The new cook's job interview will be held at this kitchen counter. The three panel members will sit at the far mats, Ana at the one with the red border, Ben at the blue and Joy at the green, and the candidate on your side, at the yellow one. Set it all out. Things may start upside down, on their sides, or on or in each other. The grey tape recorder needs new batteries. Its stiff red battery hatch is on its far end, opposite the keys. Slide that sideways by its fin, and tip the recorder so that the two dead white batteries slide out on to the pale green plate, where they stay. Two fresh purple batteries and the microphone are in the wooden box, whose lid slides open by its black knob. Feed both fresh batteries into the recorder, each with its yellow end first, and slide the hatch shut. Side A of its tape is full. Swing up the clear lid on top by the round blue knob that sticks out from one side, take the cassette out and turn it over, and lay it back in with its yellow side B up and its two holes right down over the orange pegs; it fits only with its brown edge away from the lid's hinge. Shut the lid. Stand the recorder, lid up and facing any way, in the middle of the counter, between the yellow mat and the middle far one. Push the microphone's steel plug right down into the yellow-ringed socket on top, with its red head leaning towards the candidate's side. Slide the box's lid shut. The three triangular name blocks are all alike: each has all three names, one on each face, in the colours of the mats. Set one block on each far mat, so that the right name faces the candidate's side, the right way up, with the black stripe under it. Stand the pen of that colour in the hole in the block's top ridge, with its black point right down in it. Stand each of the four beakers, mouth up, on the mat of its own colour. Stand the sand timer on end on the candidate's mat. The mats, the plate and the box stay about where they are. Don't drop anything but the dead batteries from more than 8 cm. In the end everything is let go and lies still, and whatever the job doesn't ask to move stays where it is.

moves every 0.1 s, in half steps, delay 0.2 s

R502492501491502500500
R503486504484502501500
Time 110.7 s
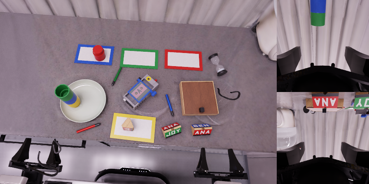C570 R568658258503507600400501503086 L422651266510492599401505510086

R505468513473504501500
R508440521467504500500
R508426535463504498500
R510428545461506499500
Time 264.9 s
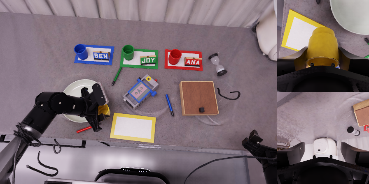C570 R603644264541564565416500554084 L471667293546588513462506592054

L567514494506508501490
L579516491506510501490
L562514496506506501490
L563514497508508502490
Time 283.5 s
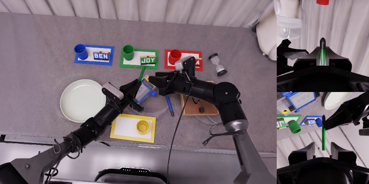C570 R514639317419539544441447439036 L502650317564504577424513563010

hold
R493504506
R487504509502502501500
R481508513
R477512520
R477516525
R478520527
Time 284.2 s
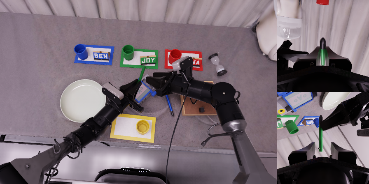C570 R511638316419539543442447438036 L502650317564504577424513563010

R486518524
R490516522
R491516520
R490514522
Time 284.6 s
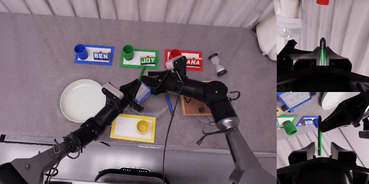C570 R507640318419539543442447438036 L502650317564504577424513563010

R491514520
R491514518500502500500
R493516519
R494516517
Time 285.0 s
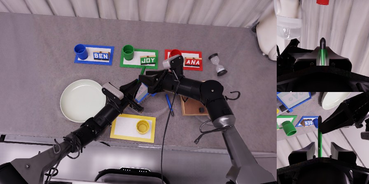C570 R505641319419539543442447438036 L502650317564504577424513563010

R497512516
R500510513
R503508512
R501506512
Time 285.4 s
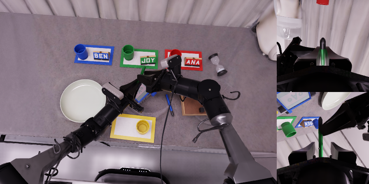C570 R504642320418538543442446439036 L502650317564504577424513563010

R502506510
R502506510
R502504505
hold
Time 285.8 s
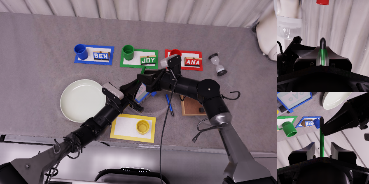C570 R504643321419539544442447439036 L502650317564504577424513563010

R500500500500498500463
R500498500500498500463
R500500500498498499478
R499500497498500499491
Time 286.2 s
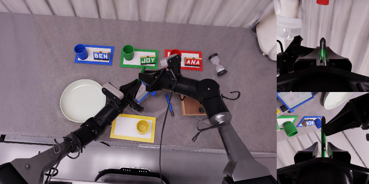C570 R504643321419539544441447439015 L502650317564504577424513563010

R501500498498500499491
R501500498498500499491
hold
hold
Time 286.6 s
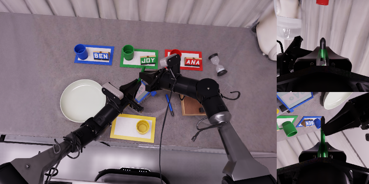C570 R504643321419539544442447438009 L502650318564504577424513563010

hold
hold
L501500498500500500528
L501498498500500500528
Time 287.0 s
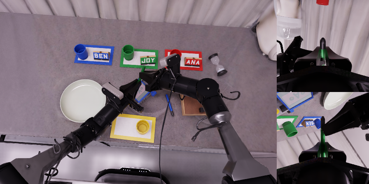C570 R504643321419539544441447439009 L502650317564504577424513563009

L501500498500500500520
hold
hold
hold
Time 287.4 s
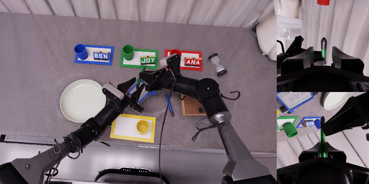C570 R504643321419540544441447439009 L502650317564504576424513564036

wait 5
L484504486
L473506472
R503496517511496496491 L456518457494498504500
R506492534520494492491 L446524450488496506500
R505494531517494492491 L459520465491496505500
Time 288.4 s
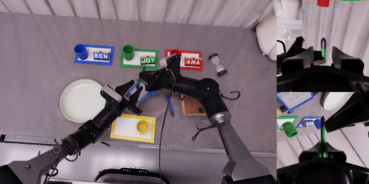C570 R504643321419539543441447438009 L500651314564505576424513563036

R512502550520496490491 L452522471483492508500
R518506570524496487491 L442526468478490509500
R520506578527496486491 L437530466474488512500
R524508584527496486491 L428528470475488510500
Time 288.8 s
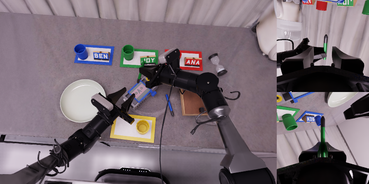C570 R504642327419538544442457430009 L492652307563510577422514561036

R524508584527496486491 L420524473475486510500
R524506589528498487491 L414524477473484510500
R519502562520500492491 L437526483477488507500
R520500560521500492491 L436528485477486507500
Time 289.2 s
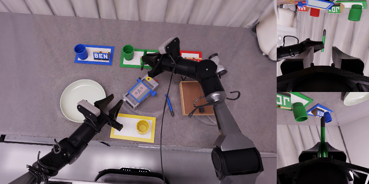C570 R507644341420537546443472423009 L481652301557520580418516555036

R521498563524500491491 L429528486476484509500
R523498573529500490491 L415528484475482510500
R520496556521502492491 L437532488478486509500
R519496544519502493491 L437534488478486509500
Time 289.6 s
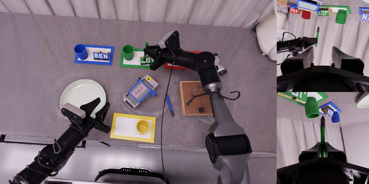C570 R509648352420536548444484419009 L469650298550527582414519547036

R517494539518502495491 L431534487476484509500
R516494541520500494491 L416532485475480510500
R516488532517502497491 L437534488478484509500
R516488523512504499491 L437534488478484509500
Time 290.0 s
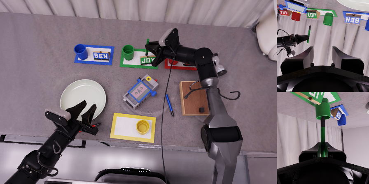C570 R510652359421536549445493416009 L457649295542533584410520538036

R514482518511506501491 L428534488475480510500
R512480517511506501491 L416532485473476511500
R513474515511506501491 L438532491476482509500
R512470512508506502491 L437524492479480508500
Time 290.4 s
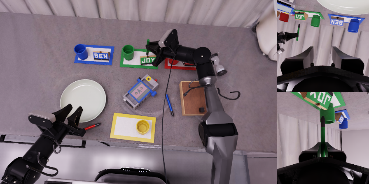C570 R511656361420536548447497415009 L446649292533539586406520527036

R513464510507508503491 L429520491480478508500
R511462510507508503491 L417518487478474509500
R510464507507508503491 L439520493479482508500
R510464507507506503491 L439522493478482509500
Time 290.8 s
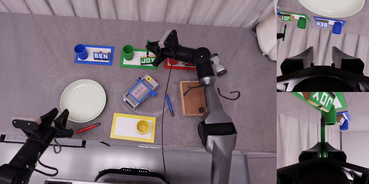C570 R511657362420536548448499415009 L434649290521545587403519514036

R510466507505506503491 L434520491476478509500
R508468506505506504491 L424520488477474507500
R505472504505504504491 L416520487474470508500
R501480503 L412522485474470508500
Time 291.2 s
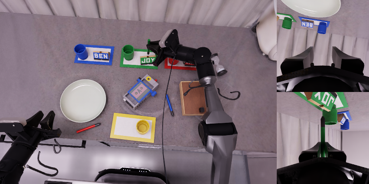C570 R512656363421535550447500415009 L423647287508549587401515501036

R499494502 L416522485474472508500
R499508502 L416520485474472508500
R499516502 L420520486473472505500
R500522504501500498491 L424520488474474503500
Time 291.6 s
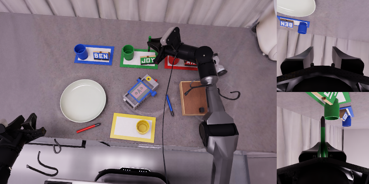C570 R513653363421533552445501416009 L409645284491554584402510483036

R501524503 L445526494477482502500
R499526502 L455528496478484500500
R498530499 L459532498479486499500
R498528499 L459532498479486497500
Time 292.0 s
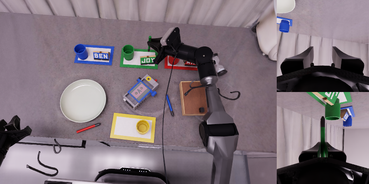C570 R513653364421533552445501417009 L398642280478556580405505470036

R498526499 L462534500479486497500
R496520498 L470534503480490495500
R496518498 L475534506481492493500
R497520496 L478536505481492493500
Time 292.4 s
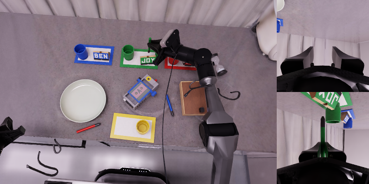C570 R513656364422533553445501417009 L393642279471557577407502463036

R495524496496498500491 L480536506481492493500
R495526496 L478536505481492493500
R495524496 L476534504481492493500
R495520496 L480536506482494491500
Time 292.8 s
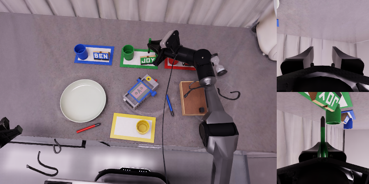C570 R513657364422533553444501417009 L390642278468557575408501460036

R496518494 L488536507482496491500
R496514494 L491538509484498492500
R496514494 L494536508484498492500
R496512494 L494536508485498490500
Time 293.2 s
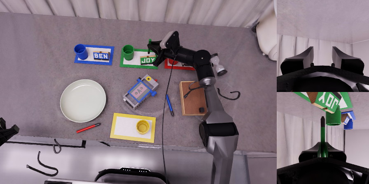C570 R513659364422533553444500417009 L388641278466558574409501457036

R496512494 L494536508485498490500
R495508496 L497530507486500493500
R495504496 L498520504491500496500
R495504496 L499510502
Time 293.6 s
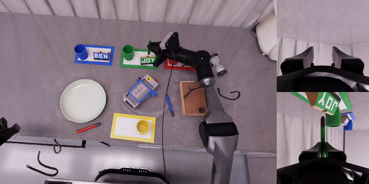C570 R513660364422533553444500417009 L388644279467562571410500457036

R496502498
R496502498
hold
hold
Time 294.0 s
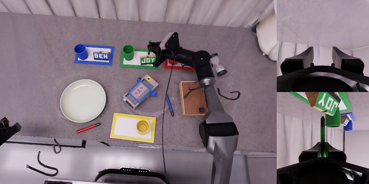C570 R513660364422533553444500417009 L387646279468564569410500457036

R498506499
R498510499
R500512500
R500516500
R500518500
R500520500
R501520503
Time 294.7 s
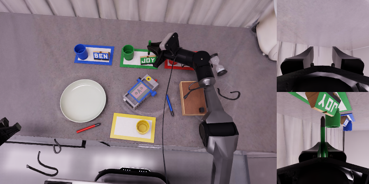C570 R513661364422533552445501417009 L387646279468564569410500457036

R501520503
R501520503
R501526503
R500528504
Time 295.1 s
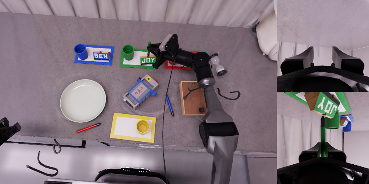C570 R513662363421533552445501416009 L387646279468564569410501457036

R502528505
R500526504
R501530503
R501536503
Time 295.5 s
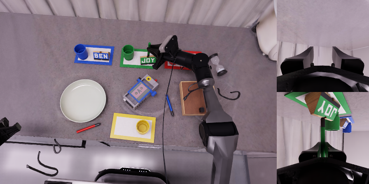C570 R513663363421532552445501416009 L387646279468564569410501457036

R501532503
R501526503
R499522502
R499518502
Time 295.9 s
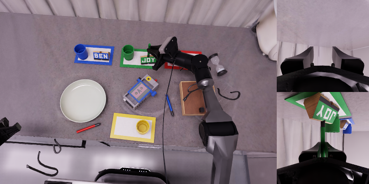C570 R513666363421532553445501417009 L387646279468564569410500457036

R500516500
R500510500
R498504499
R498504499
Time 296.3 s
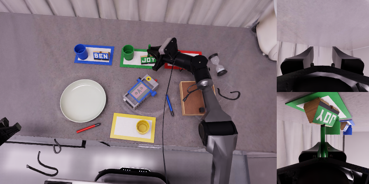C570 R513667364422533553444501417009 L387646279468564569410500457036

R498504499
R498504499
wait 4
R500502500498500499531 L511506501497508501500
R500502500498500499531 L523512502494518504500
R500502500498500499523 L539522501488530506500
R500494500 L549532499486538507500
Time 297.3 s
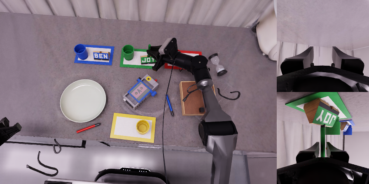C570 R513668364422533553444500417026 L388646279469564570409500459036

R500488500 L557540496484544506500
R500488500 L561542498484546506500
R504486495 L563542497484546506500
R508484493 L563542497485546504500
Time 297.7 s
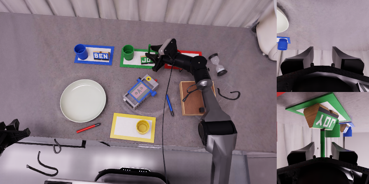C570 R513670364422534552444499417039 L395650279481569570402494479036

R511484485503496499500 L566542496486548502500
R517482479 L567542494486548502500
R530478474 L567544494485550499500
R541476471 L567546494483548499500
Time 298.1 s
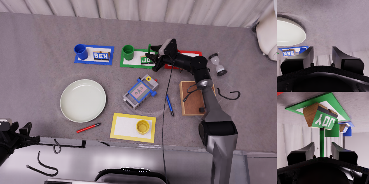C570 R513669363422535552445499417039 L403655279494572569401488505036

R543472474 L567546494483550499500
R541470479503500504500 L568546492484550497500
R527478486 L569546491484550497500
R513486491 L570546487483550494500
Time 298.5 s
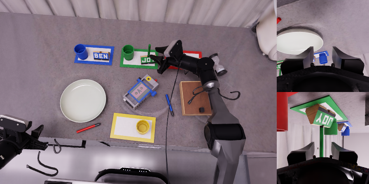C570 R518667360422535552445500417039 L410660279507576564405485528036

R506492492 L569544486483550494500
R503494493 L569544484483550494500
R503494493 L570544482482550491500
R503494493 L571544481482550491500
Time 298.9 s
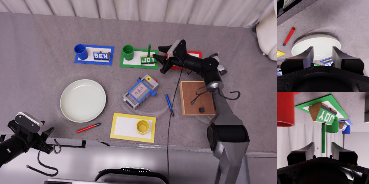C570 R521665359422534553444501417039 L419667279521581554418485555036

R503496493 L572544479482552491500
R502496496 L572542479482552491500
L557528478485536489500
L552524478485532489500
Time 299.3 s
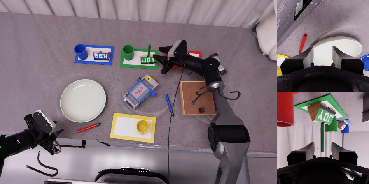C570 R521664358421534552445500417039 L426674279533585541436488576036

L552520478485530489500
L552520478485532489500
L543510479486522487500
L538506480488518488500
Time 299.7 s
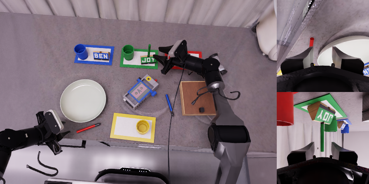C570 R521664358421534552445500417039 L431679279538587532450491586036

L539506479488516488500
L540508477485518489500
L539506479485518489500
L534502479488512488500
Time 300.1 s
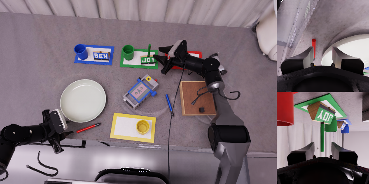C570 R521664358421533552445500417039 L433681280540588527457492590036

L533502476486512487500
L534504474486512487500
L533500473486510487500
L531496473488508488500
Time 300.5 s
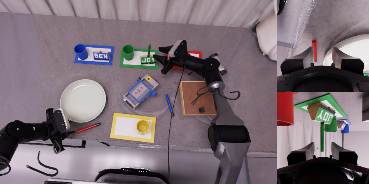C570 R521664358421533552445500416039 L434683280541588523462494592036

L528492473488506488500
L528492473488504488500
L528492473488504488500
L529490472490504489500
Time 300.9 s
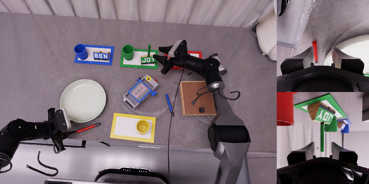C570 R521664358421533552445500416039 L435684281542588521463495593036

L524492474490504489500
L517494479493502492500
L510496485495502496500
L504498491
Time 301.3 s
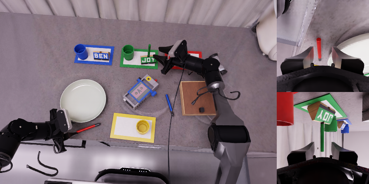C570 R521664358421533552445500416039 L437684279545587518465499594036

L503500493
L503502495
L500502496
hold
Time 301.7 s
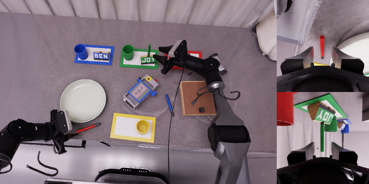C570 R521664358421533552445500416039 L438683278547587517465501594036

hold
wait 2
L506510507503500499500
L511520514504498500500
L514528518
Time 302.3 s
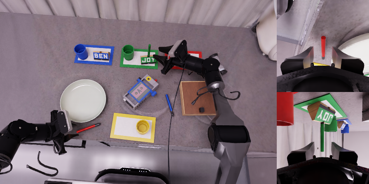C570 R521664358421533552445500416039 L438683277547587516465501594036

L516534518
L514536513499500502500
L512536508
L506524505
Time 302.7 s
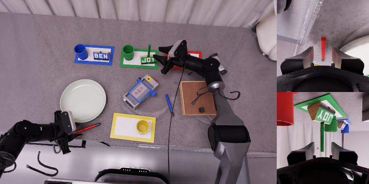C570 R521664358421533552445500416039 L441687278547586517464501593036

L502514505
L499508506
L497506507
L497506505
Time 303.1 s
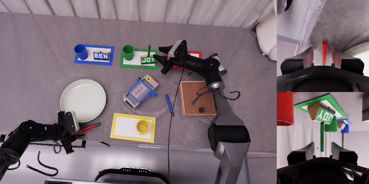C570 R521664358421533552445500416039 L442690278547586516464502593036

L497504505
L498504504500502500464
L499502502500502500464
L499500502500500500479
